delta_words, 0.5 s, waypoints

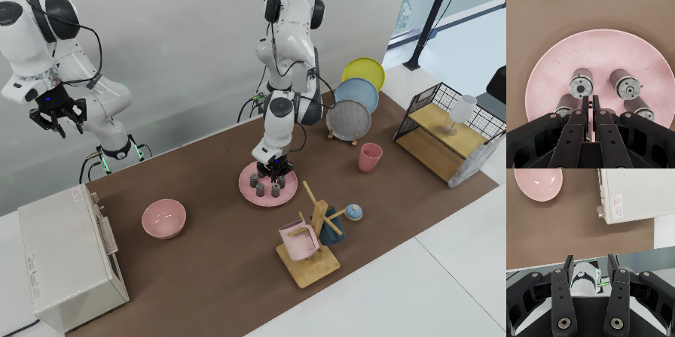R -508 690 691, 0 100 0, -94 0 -34, 44. L 73 1011 768, -2 100 0, -100 -2 2, 7. Camera 1100, 0 78 63, 100 0 0

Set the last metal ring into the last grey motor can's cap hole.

R right 0 close 1 L right 12 up 3 near 11 cw 1 tipright 1 close 7
